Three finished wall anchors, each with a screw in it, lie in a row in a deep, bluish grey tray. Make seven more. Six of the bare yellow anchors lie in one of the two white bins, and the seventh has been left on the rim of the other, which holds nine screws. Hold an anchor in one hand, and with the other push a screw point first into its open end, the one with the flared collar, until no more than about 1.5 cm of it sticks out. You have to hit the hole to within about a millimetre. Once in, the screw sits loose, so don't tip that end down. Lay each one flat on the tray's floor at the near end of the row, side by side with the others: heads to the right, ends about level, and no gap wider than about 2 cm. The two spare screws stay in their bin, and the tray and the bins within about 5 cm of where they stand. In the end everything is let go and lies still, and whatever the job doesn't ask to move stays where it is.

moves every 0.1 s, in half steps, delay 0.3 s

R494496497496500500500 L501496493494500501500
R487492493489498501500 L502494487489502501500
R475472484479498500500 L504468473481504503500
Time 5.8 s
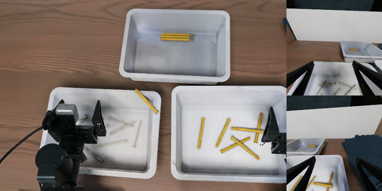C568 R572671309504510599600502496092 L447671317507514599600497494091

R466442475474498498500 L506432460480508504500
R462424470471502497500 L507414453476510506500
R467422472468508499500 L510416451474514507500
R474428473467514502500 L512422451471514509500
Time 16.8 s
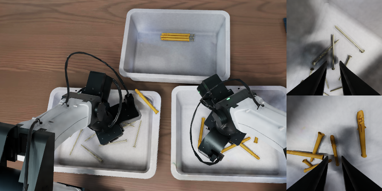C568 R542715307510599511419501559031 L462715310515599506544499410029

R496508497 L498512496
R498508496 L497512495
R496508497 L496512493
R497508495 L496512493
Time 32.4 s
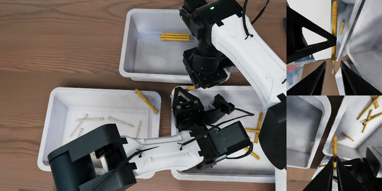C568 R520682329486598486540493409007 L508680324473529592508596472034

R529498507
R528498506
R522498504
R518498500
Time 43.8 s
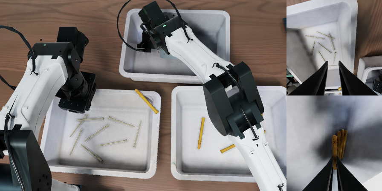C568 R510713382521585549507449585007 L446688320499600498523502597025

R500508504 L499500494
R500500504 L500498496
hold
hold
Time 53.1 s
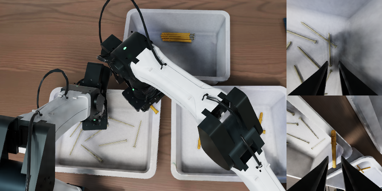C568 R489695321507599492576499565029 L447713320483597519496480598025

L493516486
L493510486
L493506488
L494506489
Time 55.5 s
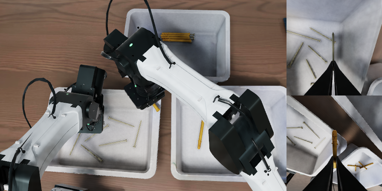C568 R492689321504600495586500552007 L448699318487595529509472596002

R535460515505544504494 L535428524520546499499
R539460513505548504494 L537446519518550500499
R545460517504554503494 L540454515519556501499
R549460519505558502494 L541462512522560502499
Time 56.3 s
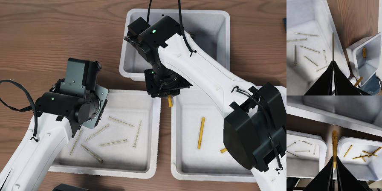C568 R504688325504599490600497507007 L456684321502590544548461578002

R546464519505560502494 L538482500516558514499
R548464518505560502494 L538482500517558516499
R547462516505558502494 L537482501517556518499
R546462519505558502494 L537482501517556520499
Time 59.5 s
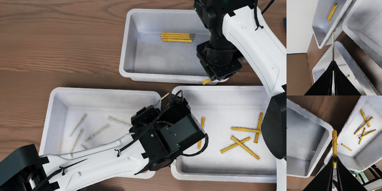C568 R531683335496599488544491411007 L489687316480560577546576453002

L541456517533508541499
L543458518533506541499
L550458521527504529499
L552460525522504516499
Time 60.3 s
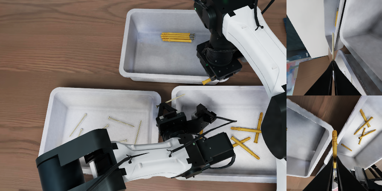C568 R531683335496599488544491411007 L499684319470533589509594468002

L535474515507502501499
L535474515508500498499
L535476515506500499499
L530476514508500498499
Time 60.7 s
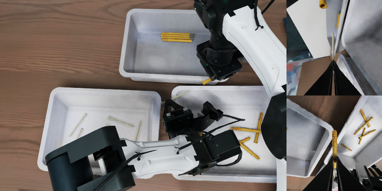C568 R531683335496599488544491411007 L502684321469531590507595469002

L524476510508500498499
L518476509506500499499
L518476509505500497499
L518476509507500496499
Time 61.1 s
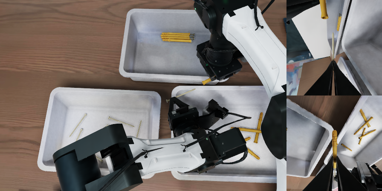C568 R531683335496599488544491411007 L504684322469531590507595470002

L518476509507500496499
L514482506
L508488502
L503496501
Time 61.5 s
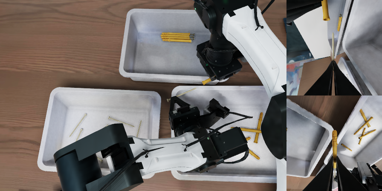C568 R531683335496599488544491411007 L506682322470530590507595471002

hold
hold
hold
R495500498499498503506
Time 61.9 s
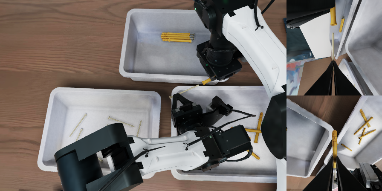C568 R531683335496599488544491411007 L507681323470528591508596473002

R492500498498498505500
R488500495498498508500
R484498495498498508500
R483498493498496508500
R481500494498496505500
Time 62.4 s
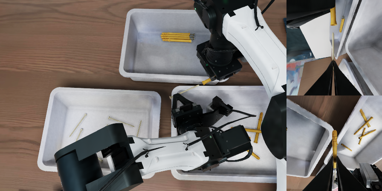C568 R531683335495599488544491411007 L507681323470528591508596473002

R482500491498496505500
R482500491497496504500
R482500491
R483500493
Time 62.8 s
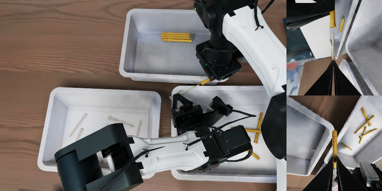C568 R530683334494599488544492411007 L507681323470528591508596473002

R487502493
R489504492
R489504492
R492504493
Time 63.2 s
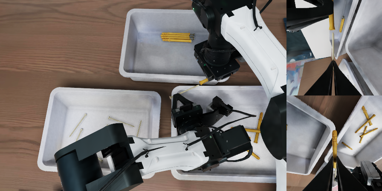C568 R529683335494599488545492411007 L507681323470528591508596473002

R494504494
R498504496
R498504496
R498504496
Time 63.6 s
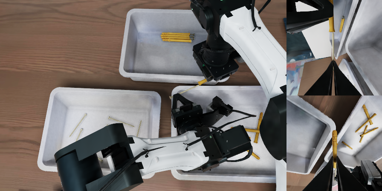C568 R528683334493599488546492411007 L507681323470528591508596473002

R498504496
R498504496
R499504498
R499504498
R499504498
R499504498
R499504498
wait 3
R503502501
R505502502
R505502502502500499500
R505500502503498496500
R505500502503496496500
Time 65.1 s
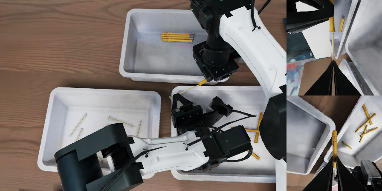C568 R528683334493599487546492412007 L507681323470528591507596473002

R505500502503494494500
R502500499503494494500
R499500498503496494500
R499500498503496496500
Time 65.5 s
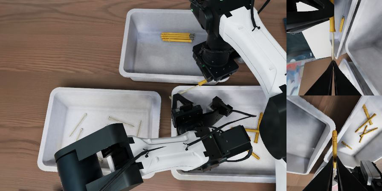C568 R528683334493599487547492412007 L507681323470528591507596473002

hold
hold
hold
R503500501501500497500
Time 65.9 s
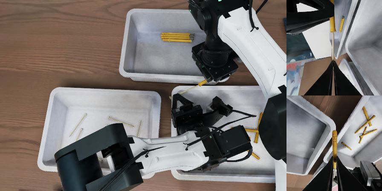C568 R528683334495599488548492413007 L507681323470528591507596473002

R507500501
R505500502
R505500502500498500500
R505500502
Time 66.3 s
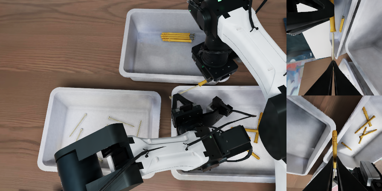C568 R528683334495599488549492413007 L507681323470528591507596473002

R505500502501496502500
R503500501
R499500498500496500500
hold
R506500503
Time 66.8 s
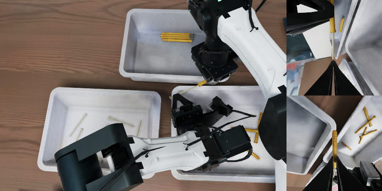C568 R527683333494599487550492414007 L507681323470528591507596473002

R512500505
R514500506
R514500506
R514500504
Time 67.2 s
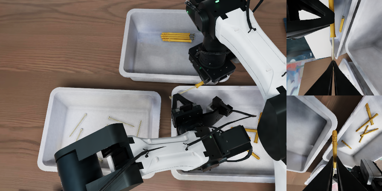C568 R526683333493599487552492415007 L507681323470528591507596473002

R512500505
R512500505
R509500504
R506500503
R505500502
R505500502
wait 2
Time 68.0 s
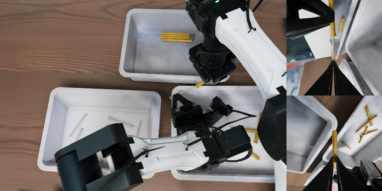C568 R526683333494599487552492415007 L507681323470528591507596473002

hold
hold
hold
hold
hold
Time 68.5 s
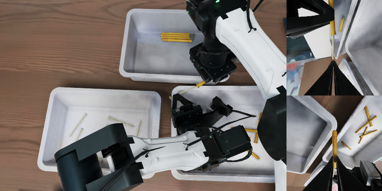C568 R527683333495599487552492415007 L507681323470528591507596472002

R496500497499506503500
R493500495497510506500
R490500494496516509500
R487498493495520512500 L501496502
R477496487497516511500 L499496503
R467492486499510507500 L499494503
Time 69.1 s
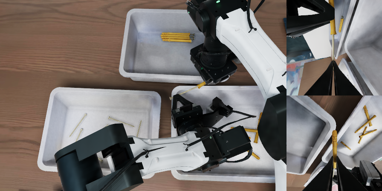C568 R527684333494599486550491414007 L507681323470529591507596472002

R451488476501506506500 L499492503
R437486470501504506500 L500490504
R425484465501504506500 L500490504
R428486466501504506500 L502490504
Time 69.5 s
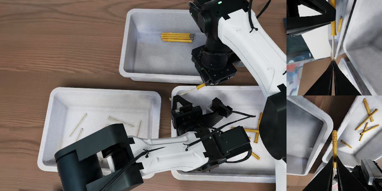C568 R526685332492598484544490411007 L507682322470531590507595470002

R447488474500504504500 L502490504
R463490481500504504500 L502492504
R471490484499502507500 L502492504
R475490486499502507500 L504492503
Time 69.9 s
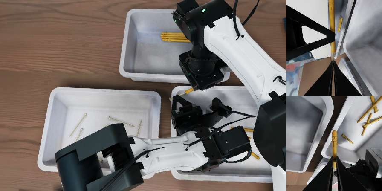C568 R518684328492599486544491411007 L506682322470530590507595471002

R476490485 L503492501
R477492487 L503494501502500499533
R477492487 L503494501502500499533
R478490489 L503500501499500498520
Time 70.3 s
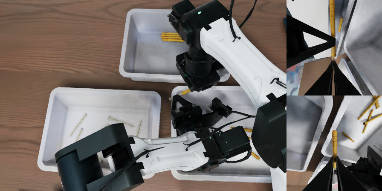C568 R517684328491599486543491410007 L506682323470529591506596471002

R486490494 L504512498492502498500
R493490499 L503514496489502497500
R495490498 L503514496489502497500
R495490498 L503514496490502498500
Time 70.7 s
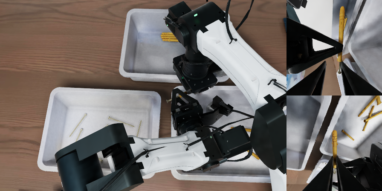C568 R515684326491598484544490411007 L506679323469524592506597476034

R496492500 L501512497492502498500
R512492505 L501506497
R523494508
R530496509
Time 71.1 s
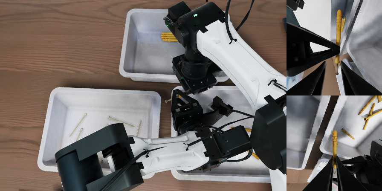C568 R514683326489598484543490410007 L507680323470528591508596473034

R527500508 L496498500
R528500510 L496498500
R527500508 L496498500
R529500507 L497498499
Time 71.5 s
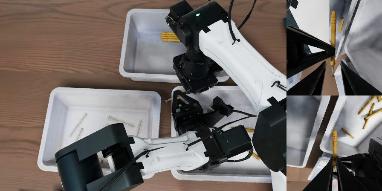C568 R516682326488598485543491410007 L507681323470529591508596472034

R532500508 L497498499
R532500508
R527500508
R522500507
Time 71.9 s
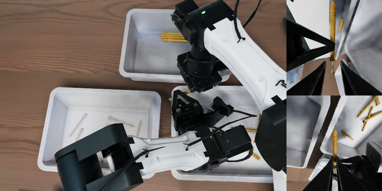C568 R518682327488598485543492410007 L507681323470529591507596472034

R516502505
R514502504
R514502504
R515502503
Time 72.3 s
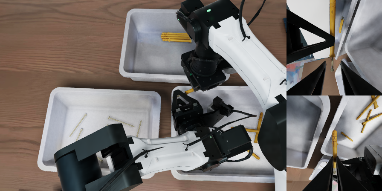C568 R519682327487598485543492410007 L507681323470529591507596472034

R514500504
R508500502
R504500503
hold
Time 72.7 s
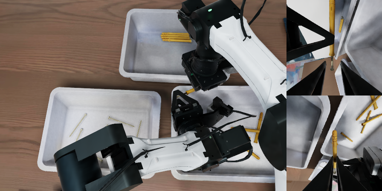C568 R520682328487598485544492410007 L507681323470529591507596472034

hold
R512502505
R521506509
R521506509
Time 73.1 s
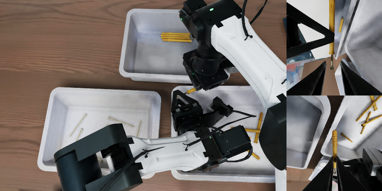C568 R521682328488598485544492411007 L507681323470529591507596472034

R517508507
R508506502
R504506500
R503504501 L500500500500500500466
L500500500500500500466
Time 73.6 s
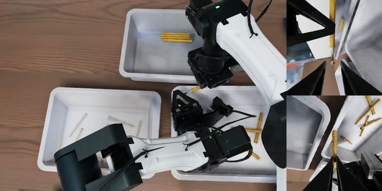C568 R524683329488598485544492410007 L507681323470529591507596472034

L500500500500500500489
L500500500500500500495
L500500500500500500495
L500500500500500500495
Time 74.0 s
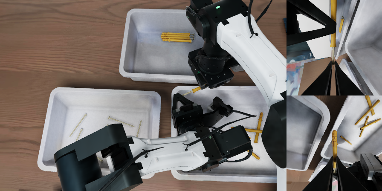C568 R524683329488598485544492411007 L507681323470529591507596472007

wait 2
R487500493
R473498487
R457498478
R446496474
R448496475
R455496479
R460496480
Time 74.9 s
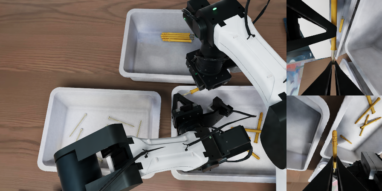C568 R520683327489598485545491411007 L507681323470529591507596472007

R467496484
R473496487
R479498491
R479498491
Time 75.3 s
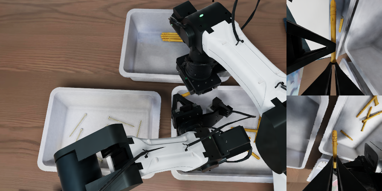C568 R516683325490598486544491410007 L507681323470529591507596472007

R479498491
R485498492
R492498498
R497498499
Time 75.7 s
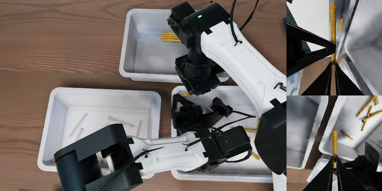C568 R516683325490599486543491410007 L507681323470529591507596472007

R502498504
R507500505
R511500508
R507500505 L501498502500500500520
R506500503 L501498502500500500520
R506500503 L502498499500500500514
R507500505
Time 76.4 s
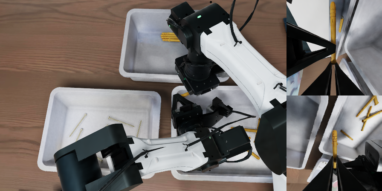C568 R516683325490599486543492410007 L507681323470529591507596472011

R507500505
R506500503
R504500503
hold
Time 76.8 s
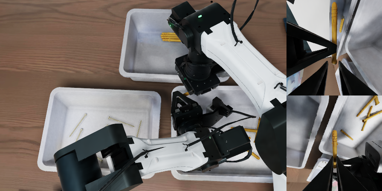C568 R517683325489598486544492410007 L507681323470528591507596473025

hold
hold
hold
hold
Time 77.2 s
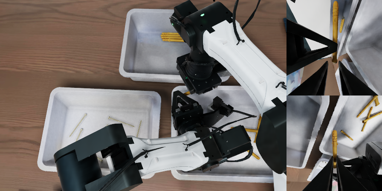C568 R517682326489598486544492411007 L507680323470528591507596473025

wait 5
R506500503 L482502491
R515502508 L464502483
R519502510504500495500 L437504470497500499500
R519502510507498492500 L420508461496500500500
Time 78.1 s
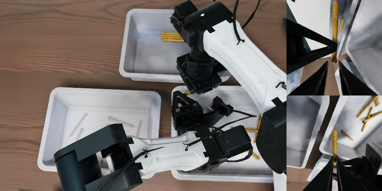C568 R517682326489598486544492411007 L507680323470529591508596473025

R516502505507496492500 L431510464
R514500504515496485500 L450512470486502491500
R511498503523498479500 L462516475477504483500
R511494503523498479500 L467518477469504476500
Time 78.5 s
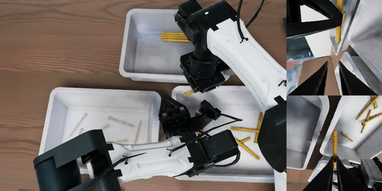C568 R520683327490598486543492410007 L497679319470530591510595472025

R505492502517500482500 L474524480464504474500
R505494502512468489500 L475530482459502474500
R505498502508436494500 L475534482456502476500
R503496501506398494500 L475536479456500476500
